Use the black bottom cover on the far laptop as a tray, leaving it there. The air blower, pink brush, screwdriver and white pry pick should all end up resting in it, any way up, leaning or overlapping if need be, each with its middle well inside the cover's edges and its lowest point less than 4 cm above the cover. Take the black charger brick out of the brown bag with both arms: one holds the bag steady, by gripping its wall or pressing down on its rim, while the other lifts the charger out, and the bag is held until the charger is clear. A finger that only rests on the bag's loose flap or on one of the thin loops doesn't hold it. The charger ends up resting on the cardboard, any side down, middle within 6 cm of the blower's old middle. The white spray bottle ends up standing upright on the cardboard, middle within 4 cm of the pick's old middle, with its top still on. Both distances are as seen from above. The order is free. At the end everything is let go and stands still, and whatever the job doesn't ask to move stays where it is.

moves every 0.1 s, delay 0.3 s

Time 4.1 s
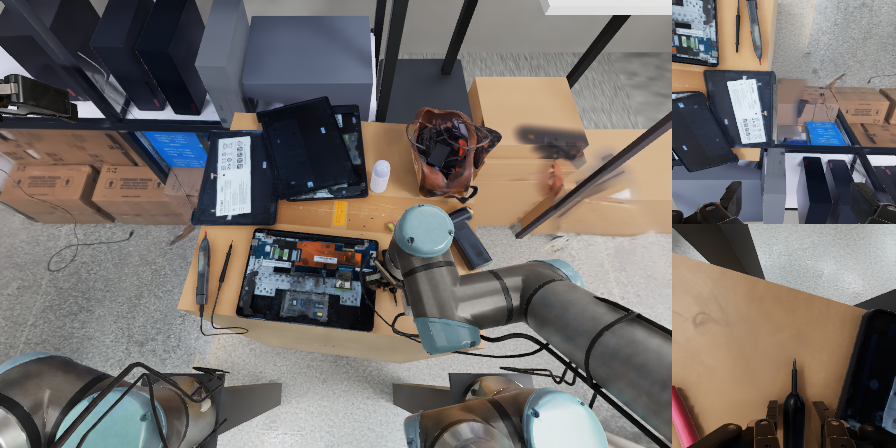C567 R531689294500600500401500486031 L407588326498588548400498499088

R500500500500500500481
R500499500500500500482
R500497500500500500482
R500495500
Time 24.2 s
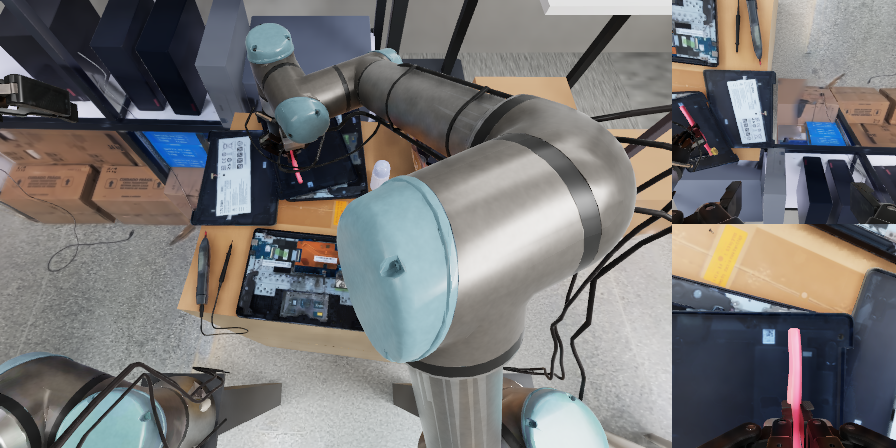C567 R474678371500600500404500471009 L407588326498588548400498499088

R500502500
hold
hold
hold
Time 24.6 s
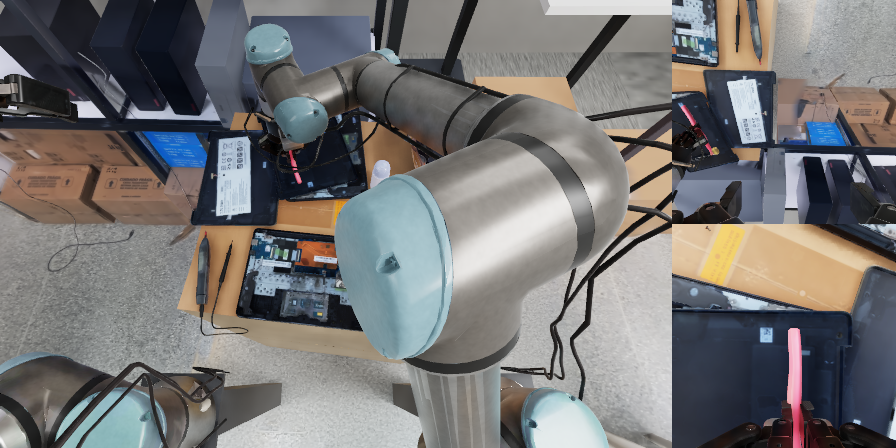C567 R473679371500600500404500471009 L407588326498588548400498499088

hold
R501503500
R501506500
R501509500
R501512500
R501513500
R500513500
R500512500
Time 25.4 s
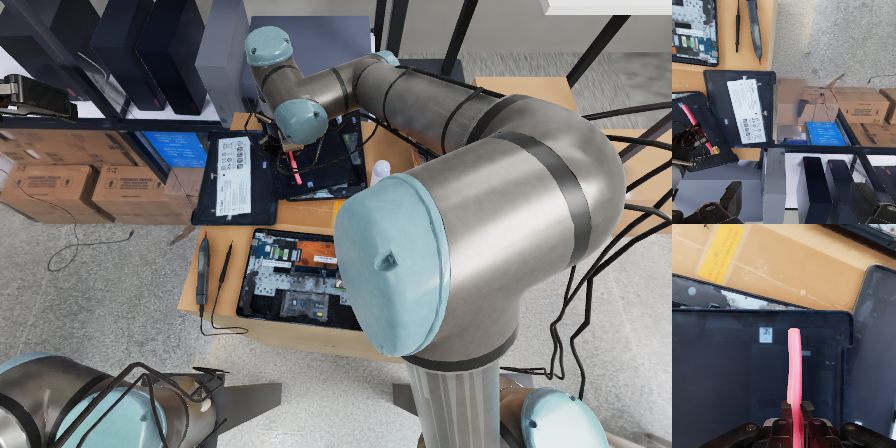C567 R473681371500600500404500471009 L407588326498588548400498499088

R500510500
R500507499500500500517
R500505499500501500517
R501503499500500500517
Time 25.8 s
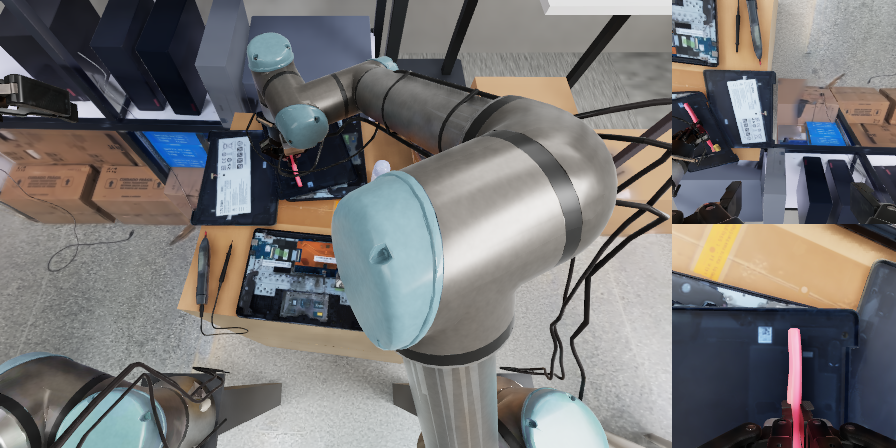C567 R473684371500600500404500471009 L407588326498588548400498499088

R501502500500500500517
R500499500500500500510
R500496500
R500491500500500500530
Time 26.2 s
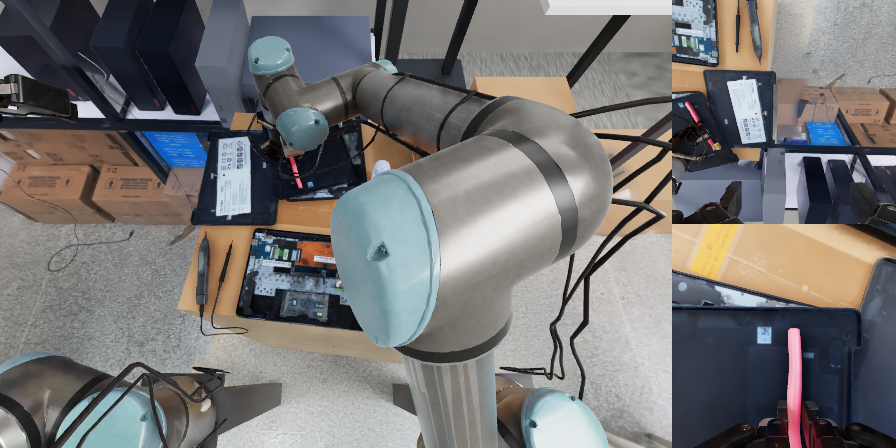C567 R473685371500600500404500471026 L407588326498588548400498499088

R500485500500500500530
R500480500500500500530
R500476500501500500531
R503477498501500500519
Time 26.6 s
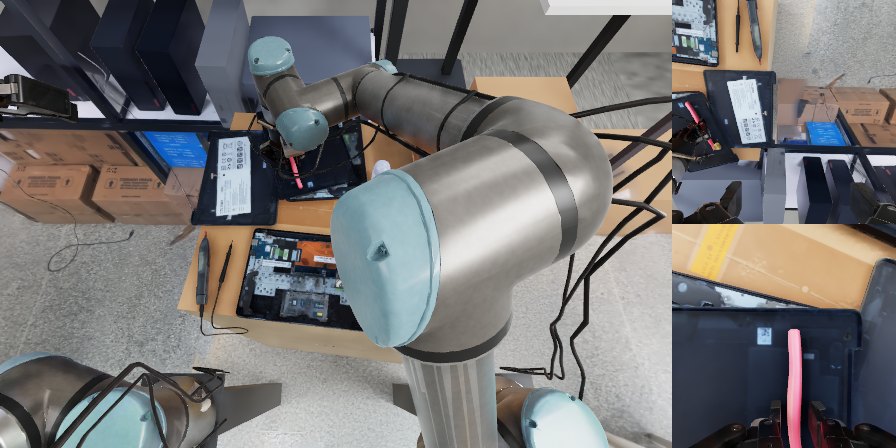C567 R473684371500600499404500471026 L407588326498588548400498499088

R506478496
R509479493
R511481491
R509486492
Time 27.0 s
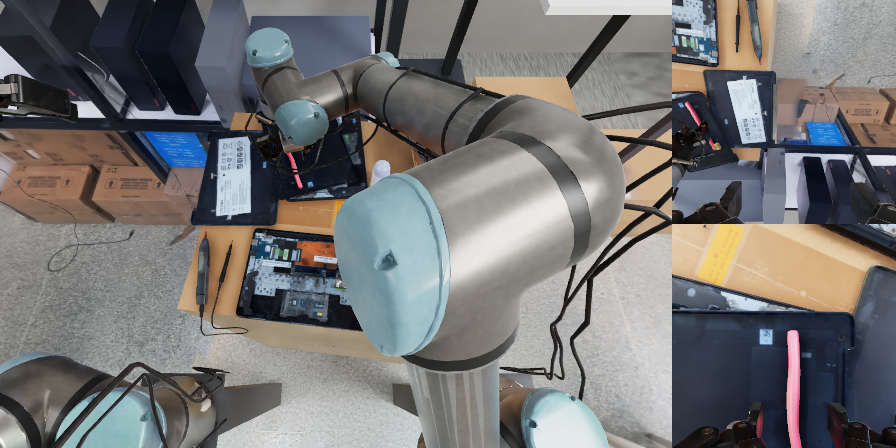C567 R474679371500600500404500471056 L407588326498588548400498499088

R507490495
R504493497
R503496499
R502497499
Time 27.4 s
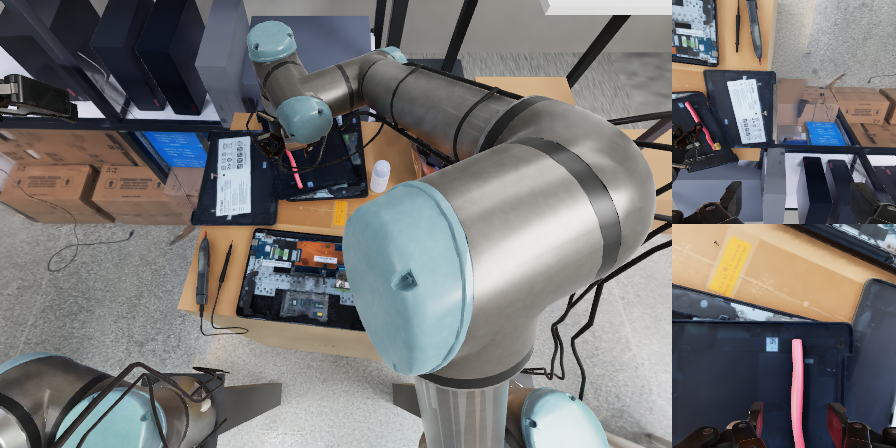C567 R476676369500600500404500471056 L407588326498588548400498499088

R501497500
R501498500
hold
hold
R504499499
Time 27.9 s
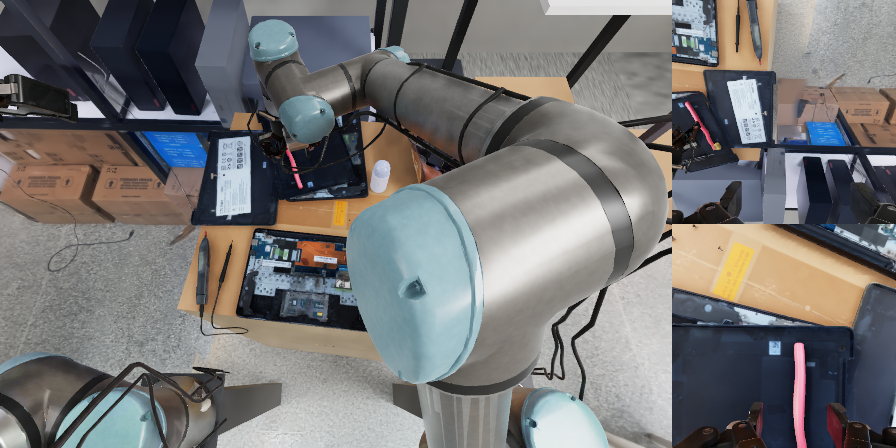C567 R476675368500600500404500471056 L407588326498588548400498499088

R515499494
R532498487
R552497478
R571497466
R586499453500501500500
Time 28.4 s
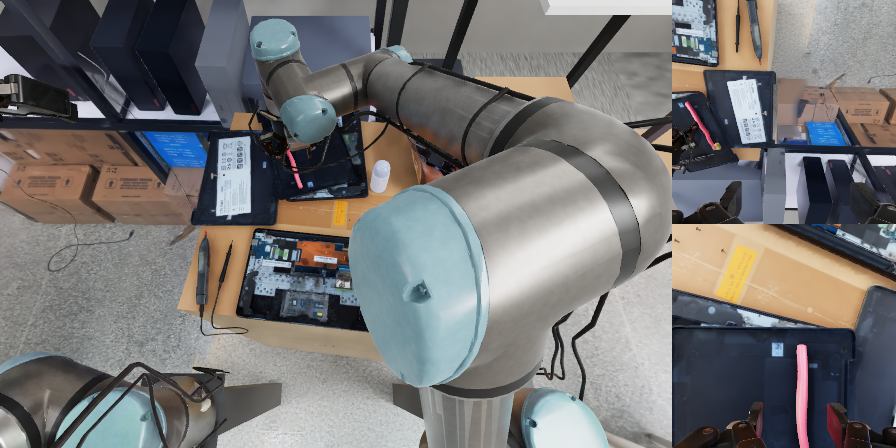C567 R478674367500600500404500471056 L407588326498588548400498499088

R596502439
R601507426
R600512416500502500500
R575511432
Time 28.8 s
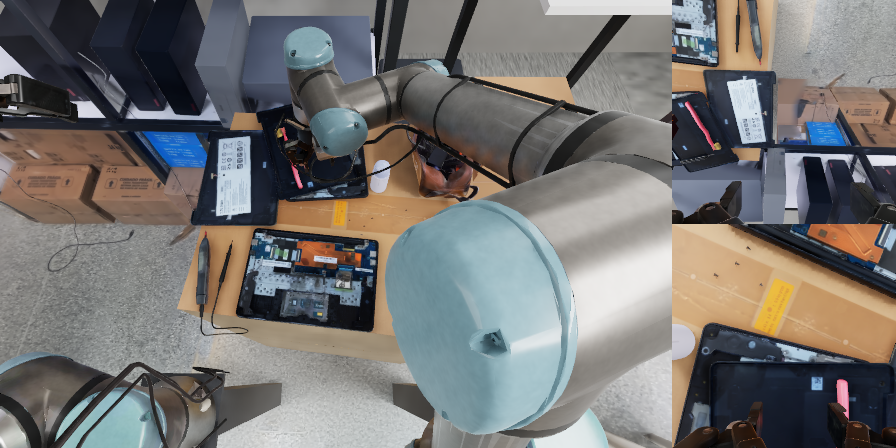C567 R496673359500600500404500471056 L407588326498588548400498499088

R570514427
R564517425
R561520420
R554522421
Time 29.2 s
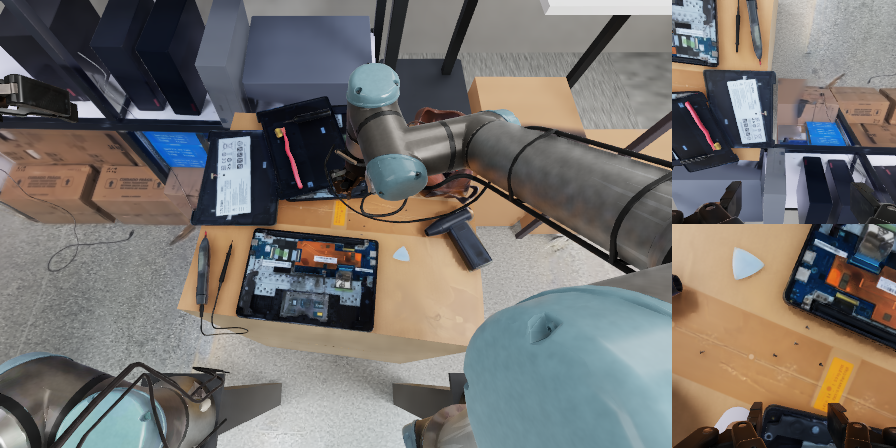C567 R518676341500600500404500473056 L407588326498588548400498499088

R544521429
R531518446
R520512464
R511508479
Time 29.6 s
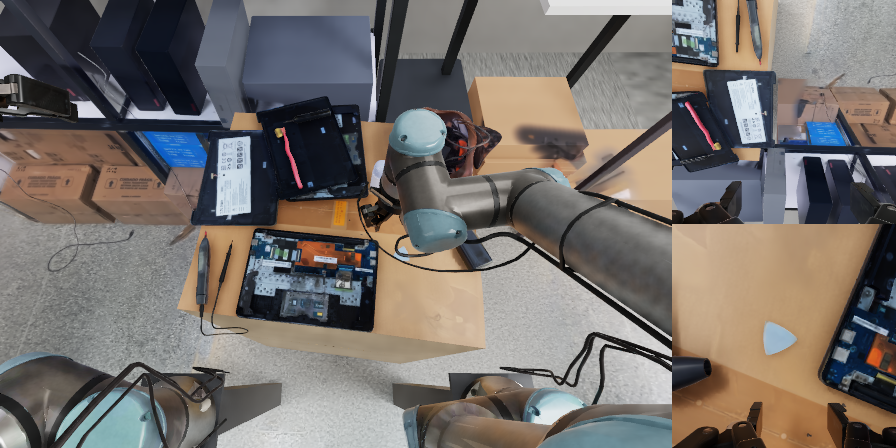C567 R533680322500600500404500473056 L407588326498588548400498499088

R505504490
R502502495
R501501498
hold
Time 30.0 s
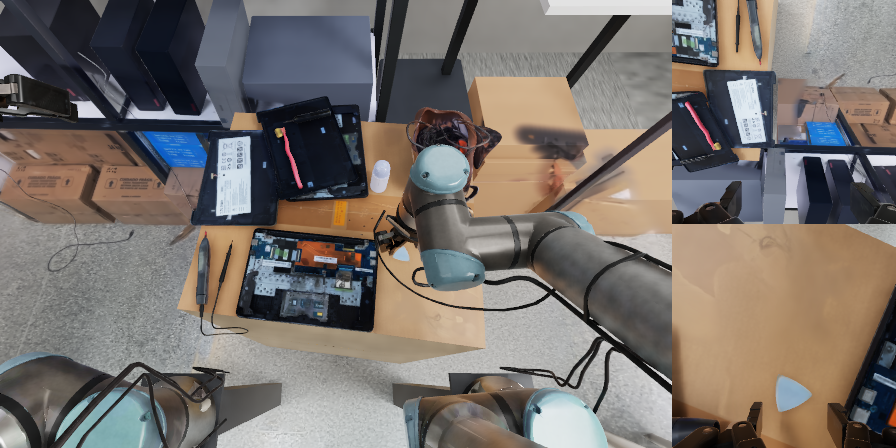C567 R537683313500600500404500473056 L407588326498588548400498499088

hold
hold
hold
R499503501
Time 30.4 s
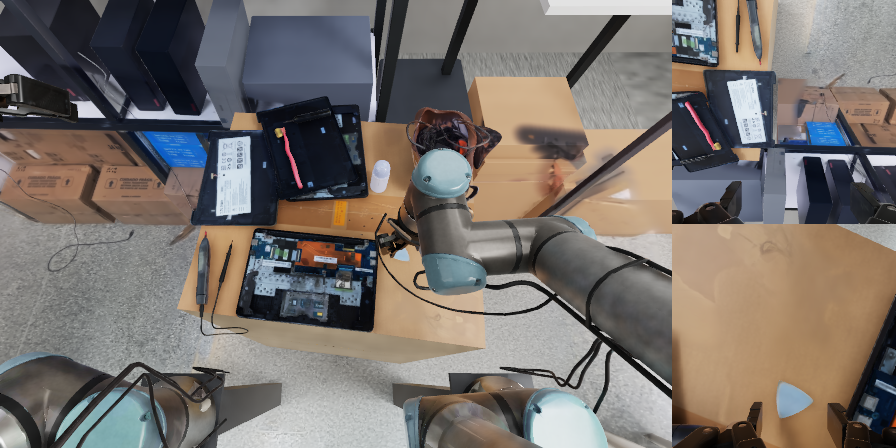C567 R538683313500600500404500473056 L407588326498588548400498499088

R499506500500501500500
R499508500
R499508499
R499508499
R499508499
R499508499
R500508499
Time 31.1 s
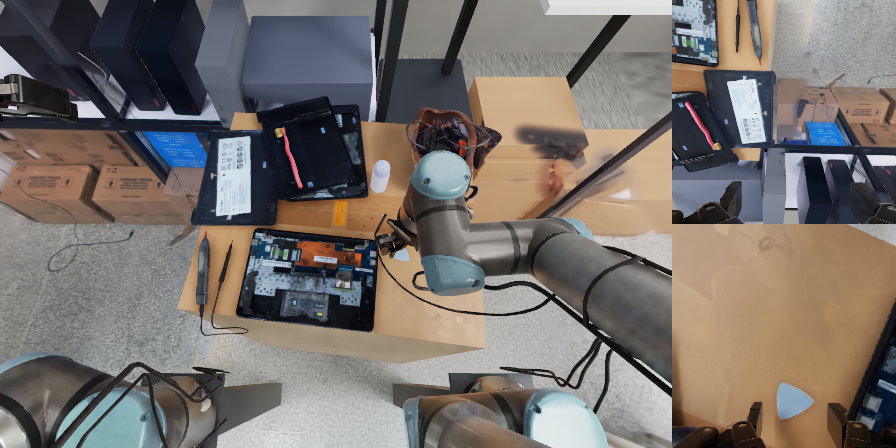C567 R538685313500600500404500474056 L407588326498588548400498499088

R500507499
R500507499
R500506499
R500506500
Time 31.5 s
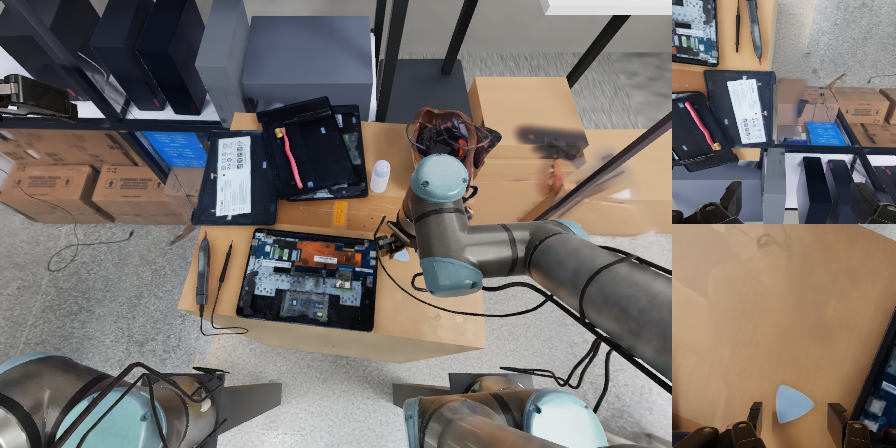C567 R537686313500600500403500474056 L407588326498588548400498499088

R500505500
R500505500
R500505500
R500505499
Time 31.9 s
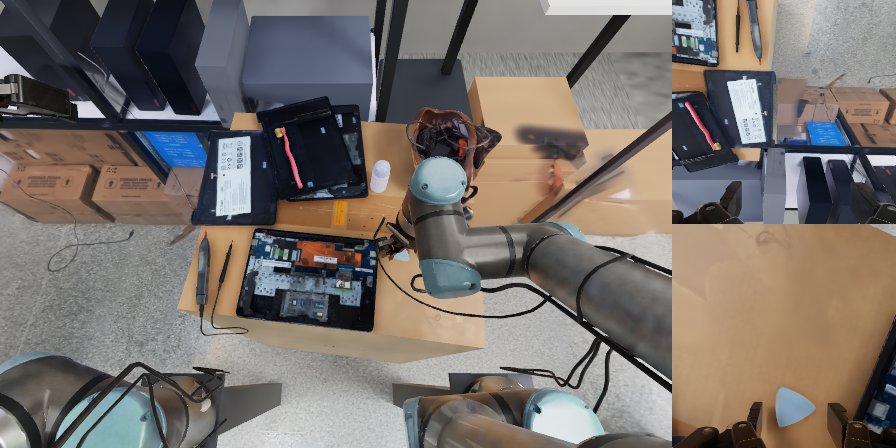C567 R537688313500600500403500474056 L407588326498588548400498499088

R500505499
R500504499
R500504500
R500504500
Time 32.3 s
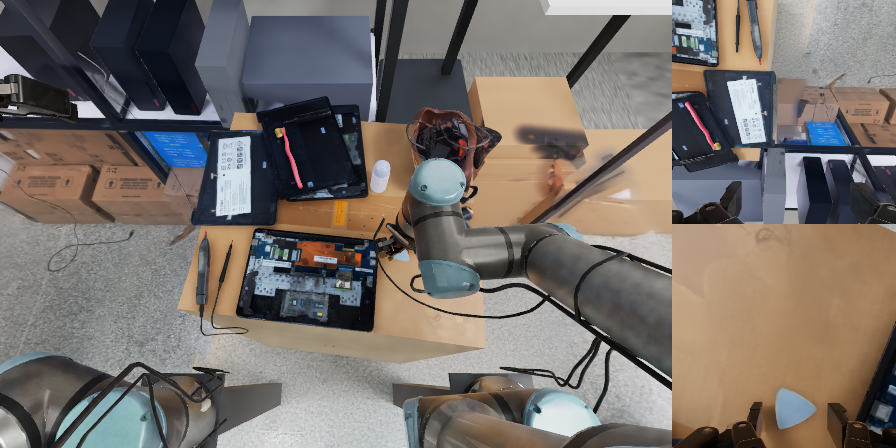C567 R538689313500600500403500474056 L407588326498588548400498499088

R500504500
R500504500
R500504499
R500503499
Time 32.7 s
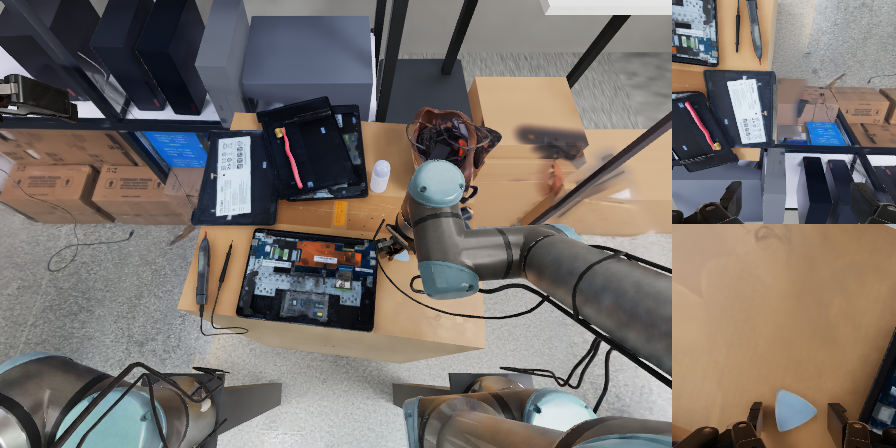C567 R538690313500600500403500474056 L407588326498588548400498499088

R500502499
hold
hold
hold
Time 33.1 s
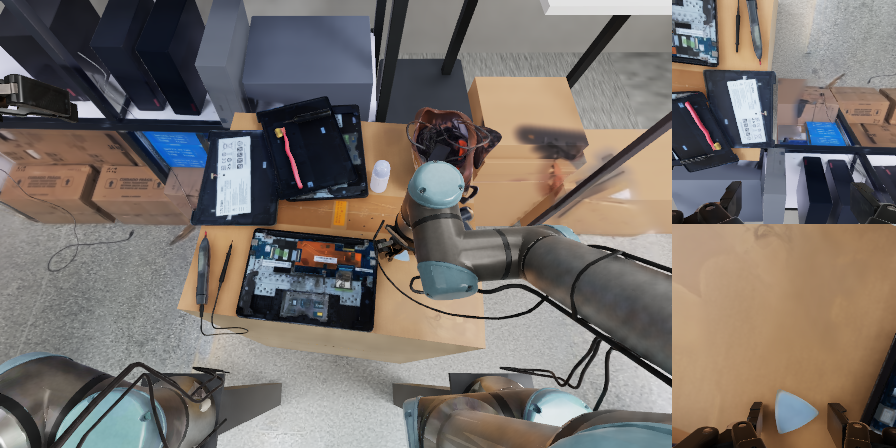C567 R538690313500600500403500474056 L407588326498588548400498499088

R500500500500501500468
R500500500500501500468
R500500500500501500468
hold
R500500500500500500479
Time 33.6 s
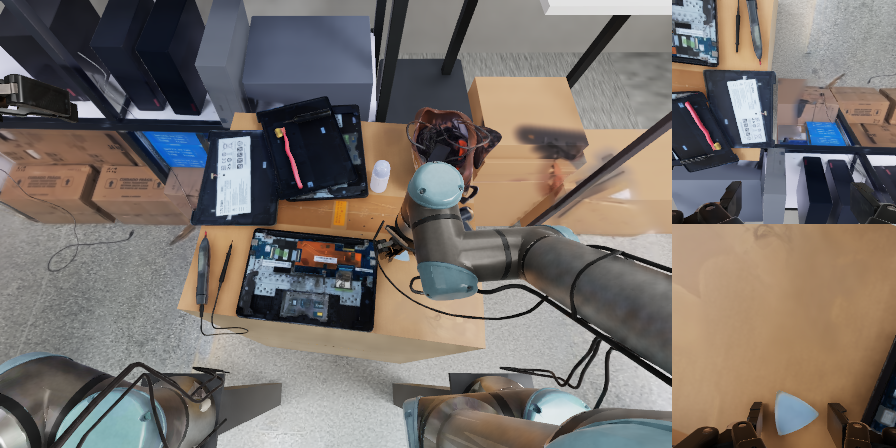C567 R538690313500600500403500474056 L407588326498588548400498499088

R500500500500500500488
R500500500500500500488
R500500500500500500488
R500497500
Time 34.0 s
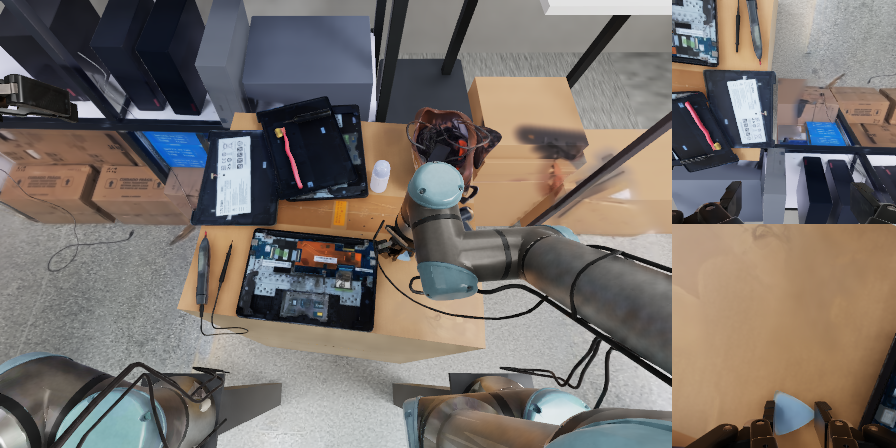C567 R538690313500600500403500475035 L407588326498588548400498499088

R500495500
R500489500
R499484501
R499480501
R499477501
R500482501
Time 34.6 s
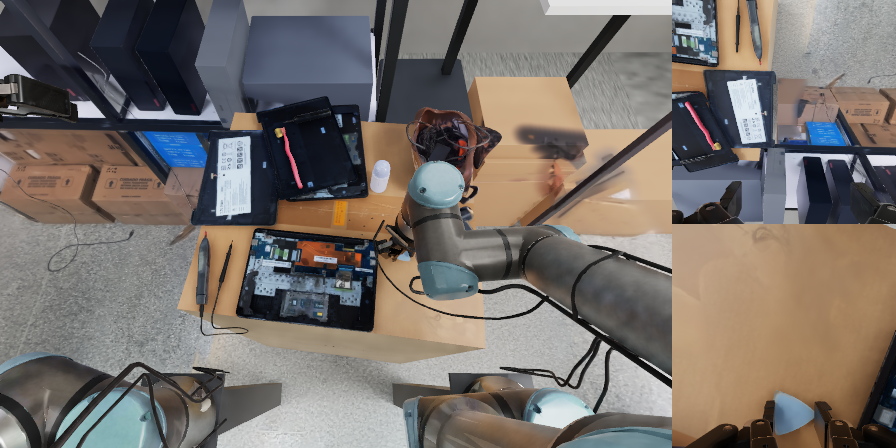C567 R538689312500600500403500475035 L407588326498588548400498499088

R500487501
R500492501
R500495501
R500497501
